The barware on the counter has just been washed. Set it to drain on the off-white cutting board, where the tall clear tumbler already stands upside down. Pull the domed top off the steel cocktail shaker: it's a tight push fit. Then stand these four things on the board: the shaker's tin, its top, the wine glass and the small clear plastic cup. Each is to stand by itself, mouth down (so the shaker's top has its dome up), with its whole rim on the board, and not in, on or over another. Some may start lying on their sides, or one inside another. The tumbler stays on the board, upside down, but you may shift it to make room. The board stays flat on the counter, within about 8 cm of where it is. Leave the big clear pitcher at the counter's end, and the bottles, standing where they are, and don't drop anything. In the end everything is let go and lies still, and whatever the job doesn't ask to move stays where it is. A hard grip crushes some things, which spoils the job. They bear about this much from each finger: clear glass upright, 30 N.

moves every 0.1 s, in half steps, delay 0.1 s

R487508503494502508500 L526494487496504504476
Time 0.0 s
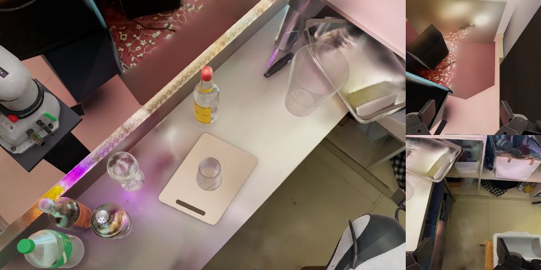C572 R617706277530588536577500437089e507662175 L412706446532588536577498436089e327664321

R474516510488504516500 L551488473491506505476
R462520515480506523500 L577480461488510508477
R469510517485506519500 L570478467488508505494
R469506522484508522500 L576474468487508506500
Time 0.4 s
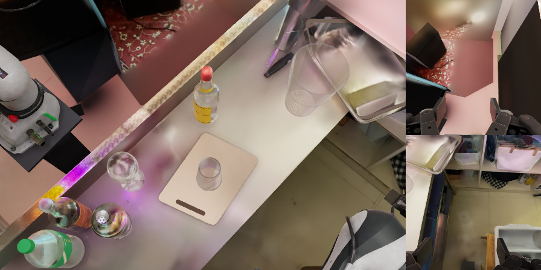C572 R614710277526592530577500436089e508660176 L417706442531589533574499433065e328662323

R466506525486508526500 L579472465483508507500
R459510526481510530500 L589470459481508509500
R467502524486508523500 L571474469485506508500
R466504528484508525500 L570474462485506508500
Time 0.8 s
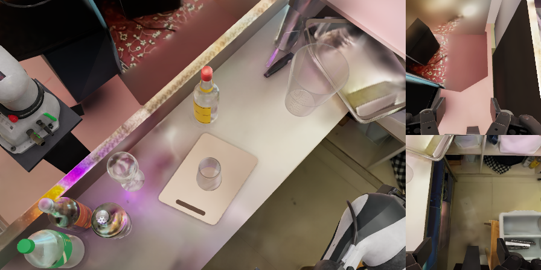C572 R610713278517596521575502433089e512655180 L427703437529592526571498430066e330656329

R460506527483508529500 L571472453483508507500
R456508526481508530500 L573470444483508507500
R453510528480510531500 L565464429483508507500
R453510531478510533500 L556464418481510509500
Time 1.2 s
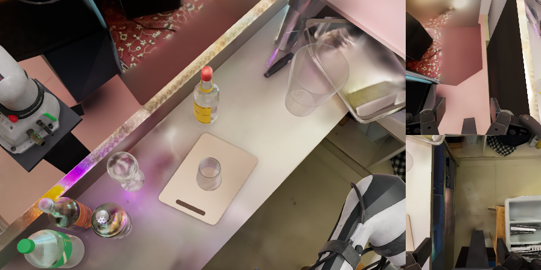C572 R604716279506599512572504431089e516650185 L436701431526595519568496427066e333651334

R453510531478510533500 L544464413481510509500
R454510530478510533500 L534464409481510509500
R456510531477510531500 L528464405483508507500
R454510530477510531500 L524464401483508507500
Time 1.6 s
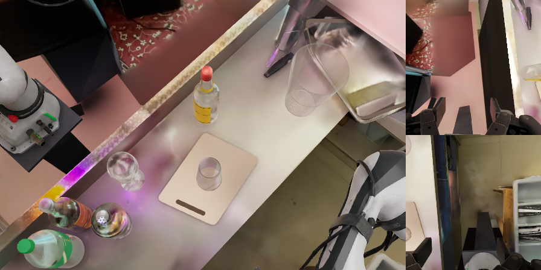C572 R598720282493600501569506428089e523644192 L442697419522597510564494423066e334649338

R466502528483508523500 L520472426487506506500
R464502526484508525500 L520472426487506506500
R462502526483510526500 L520472420485506508500
R453504525480512529500 L521470406483508507500
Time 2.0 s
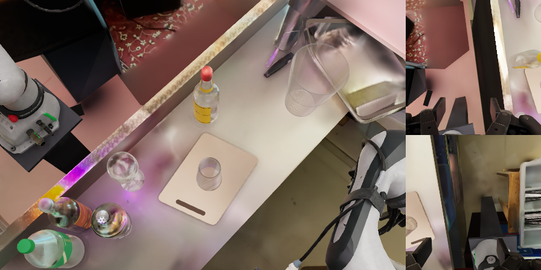C572 R593723284481598492566507425089e529640199 L444694407519598504561492421066e334648339

R463500525484510522500 L520472426487506506500
R464504526483508523500 L519472425487506506500
R460504527482508524500 L519470419485508508500
R454506527480510529500 L521468406484508509500
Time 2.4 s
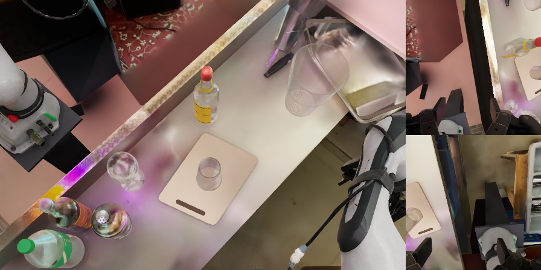C572 R588725285471594485563507423089e534637204 L445691396515599498558489419066e334648340

R464502526484508522500 L519474427487506506500
R466502528483508523500 L517480423485506508500
R460504527480510526500 L515486417484508509500
R454504527478510530500 L514490405482508510500
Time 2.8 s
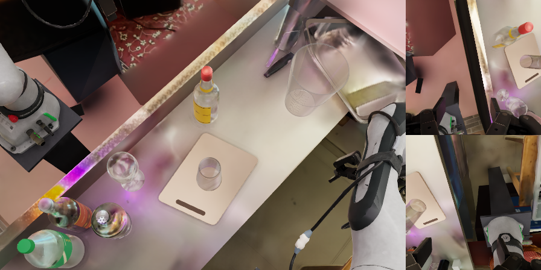C572 R583728287461589478560507420089e540636211 L447689385512599491554486417066e335647342

R453508531477510531500 L512500399482508510500
R453510531476510530500 L511510397482510510500
R454510533476510530500 L506518398482510510500
R454508533476510530500 L503522398484510512500
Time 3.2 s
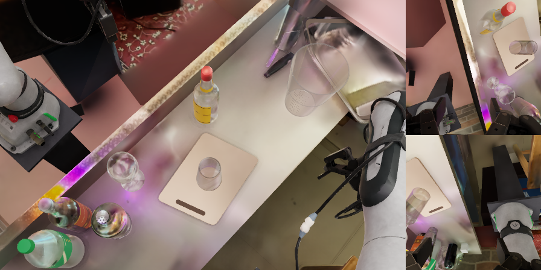C572 R576731289448581471556506417089e547635218 L449690371506598483550483415066e335646343

R454506533476510530500 L501528398484508512500
R456506531476510530500 L499534399484508512500
R467500526480508523500 L497526428487506509500
R467500526480508523500 L495526427485506508500
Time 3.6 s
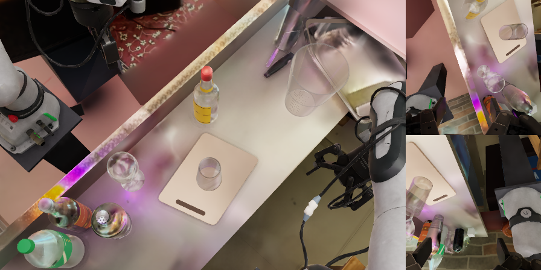C572 R570735291437569465552504415089e554636227 L449694358500597477547479414066e336645345

R463500527480510526500 L496526420485506508500
R457502530479510527500 L496532408484506509500
R467500526482508522500 L497524428488504508500
R467502526482508522500 L499526426490502509500
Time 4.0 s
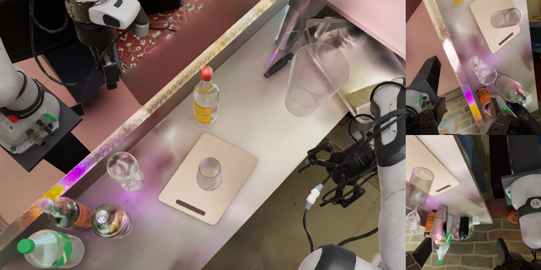C572 R565737293429559462549503413089e560637234 L449699347495596471544476413066e337644346

R464502529479508524500 L501528422491500508500
R457502530477508526500 L503532409491500511500
R467500526482506522500 L503526428494500508500
R469502528480506523500 L505528427497496508500
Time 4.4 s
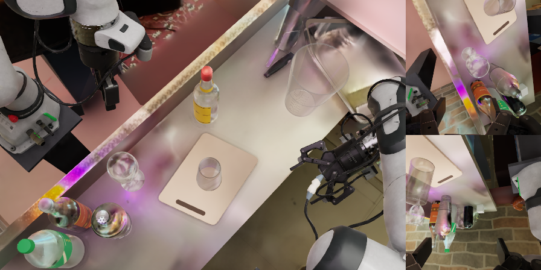C572 R560739295422548459546500411089e565639240 L448703336490594468543475413066e338644346

R466502528479508524500 L505528424499490511500
R460504530476510527500 L504532411501488513500
R470502527482508522500 L504524429501490510500
R469502528482506522500 L505524427504490510500
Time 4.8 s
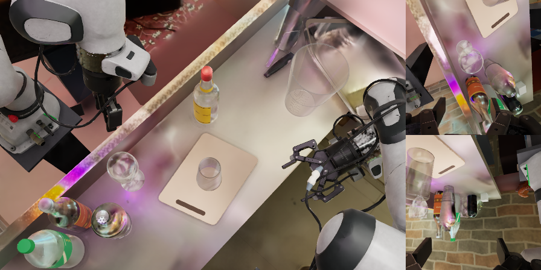C572 R555742296416535458544497410089e570643246 L448708326485594468547479414066e340643346

R467502529479506524500 L506524422502488511500
R461502532476508527500 L506526410503488513500
R470500529482506522500 L507516427501490510500
R469504528480506523500 L507516424501490510500
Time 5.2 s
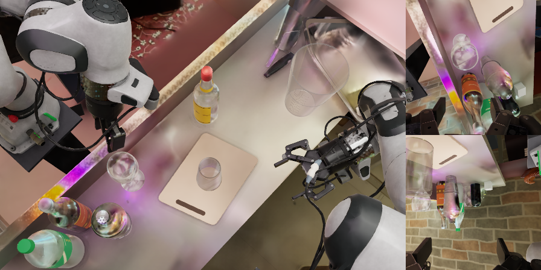C572 R550744298412523458542494409089e574647252 L448713316481594471552484416066e342643345

R467504529479506524500 L508516418501490513500
R463504530476508527500 L509522407502488514500
R471502528482506522500 L507514424501490513500
R471504528480506523500 L508516421501490513500
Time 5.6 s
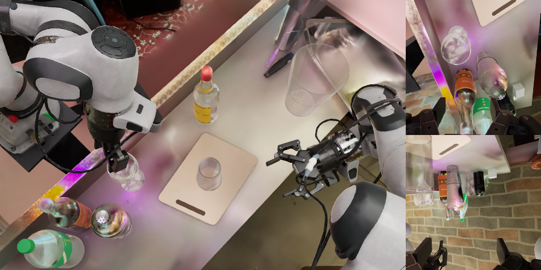C572 R545747300409510459540490409089e579652258 L447717305477593473556490418066e347641345

R470502529479506524500 L509516420499490514500
R467502532479506524500 L510518414499488514500
R471502528482506522500 L509514425499490511500
R483498523486504515500 L510512435499492511500
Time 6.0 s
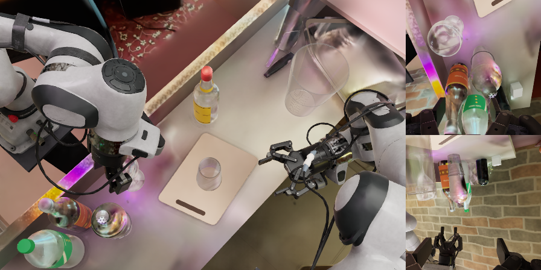C572 R540749302408497462538487409089e582657263 L447722295472593474560495420066e353640346

R493492519491502508500 L509510447498492510500
R499486520494502505500 L510510457499492508500
R500482518 L509508462500492506500
R499480517 L509506468500494506500
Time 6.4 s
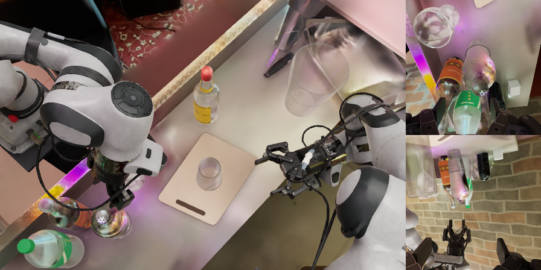C572 R539751302408492462538486409089e584660266 L447725287469591473562498421066e358638347

R498482515 L507504472500494503500
R498488513 L509502476
R499492508 L509502476501496501500
R500496503 L509502476503496503500
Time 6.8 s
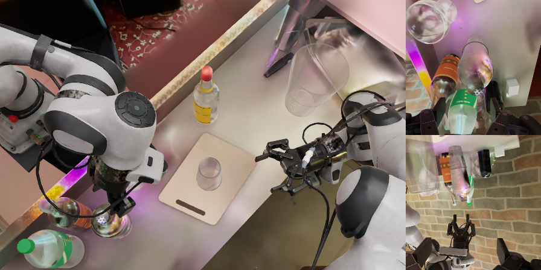C572 R539749304407491463538485409089e584660266 L447727284468591473563499422066e361638348

L508500479
L509498486
L512496495
L513494499
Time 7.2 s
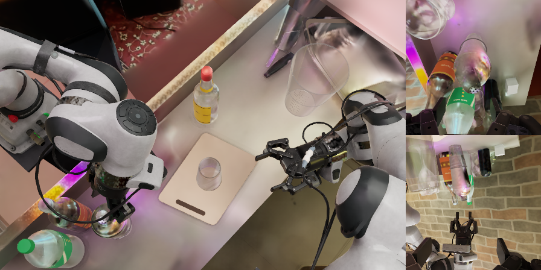C572 R539748305407491463538484409089e584660266 L446728281467590473564500423066e363638348

L513494499
L511494501
L510496499
L504498499
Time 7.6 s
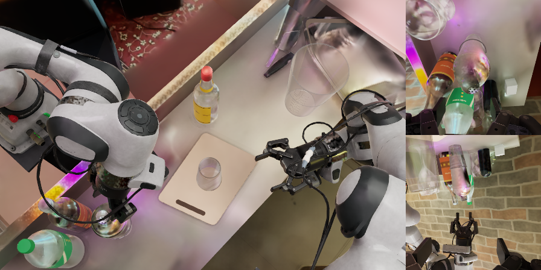C572 R539748305407491463538484409089e584660266 L447727281467590473564501423066e364638349

L503500500
hold
hold
hold
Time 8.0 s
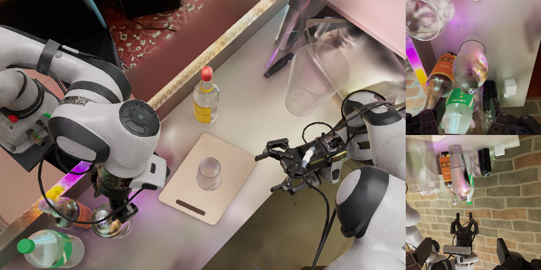C572 R539748305408490463538484409089e584660266 L448727281467591473564501423066e365637349

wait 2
L495520497499500501500
L490540495498500504500
L485556492
L481564490
L485550495
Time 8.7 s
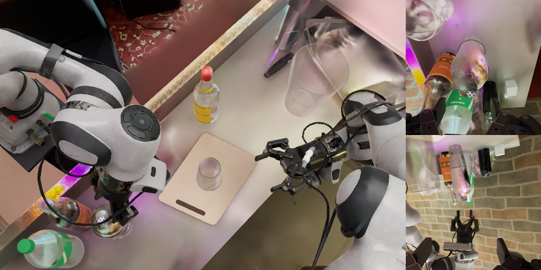C572 R539748305407490463538484409089e584660266 L447731280466590473564501423066e366637349

L483544496
L485538495
L485536495
L486528496
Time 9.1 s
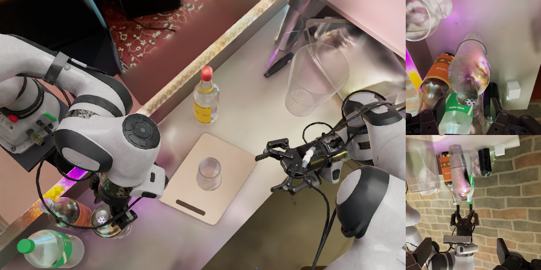C572 R539748305407490463538484409089e584660266 L445737278465590473564502423066e368637350

L486526496
L486524496
L486526496
L486528496
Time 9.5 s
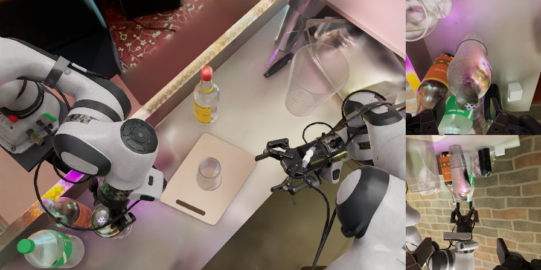C572 R539748305407490463538484409089e584660266 L444740278465590473564502423066e369637350

L485528495
L486524493
L488518495
L490514498
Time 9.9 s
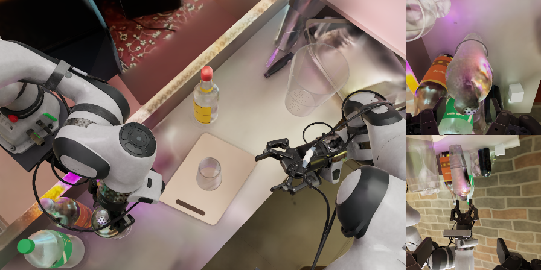C572 R539748305407490463538484409089e584660266 L443742277466590474564502423066e369637350

L492510499
L492510499
L492510499
L492508499
L493504498
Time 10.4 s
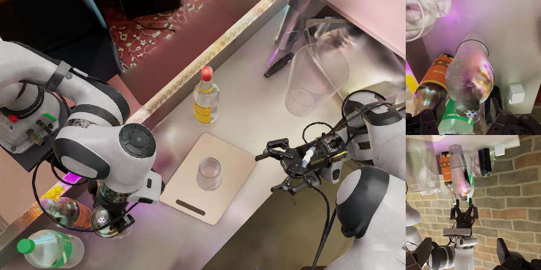C572 R539748305407490463538484409089e584660266 L443744277465590474564502423066e370637350

L496500496
L497498497
hold
hold
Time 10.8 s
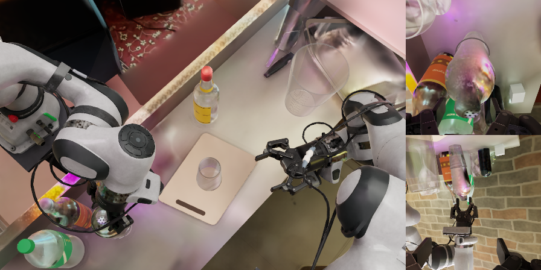C572 R539748305407490463538484409089e584660266 L442744277465590473564502423066e370637350

hold
hold
hold
hold
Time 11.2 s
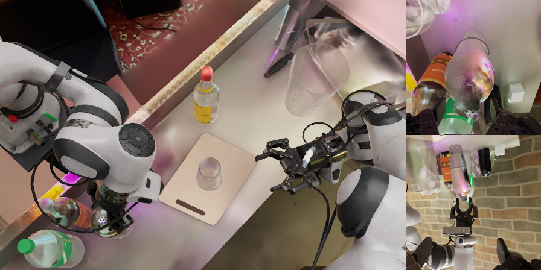C572 R539748305407490463538484409089e584660266 L442744277465589472565502424066e370637350

hold
L500500503501500499460
L500500503501500499460
L500500503501500499460
L500500503501500499460
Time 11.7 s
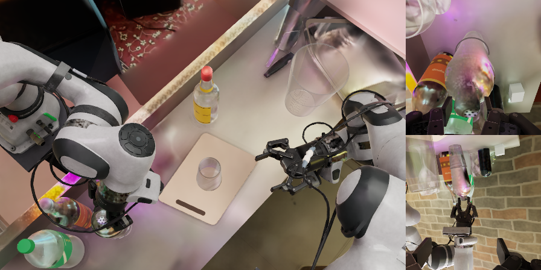C572 R539748305407490463538484409089e584660266 L442744277465589472565502424042e370637350

L500500503501500499464
L500500503500500500464
L501500501500500500464
hold
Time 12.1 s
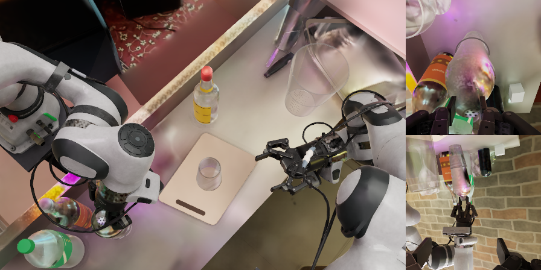C572 R539748305407490463538484409089e584660266 L442744277465590472565502424036e369637350

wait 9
L501488501
L501476501
L500456500
L499438499
L498442494
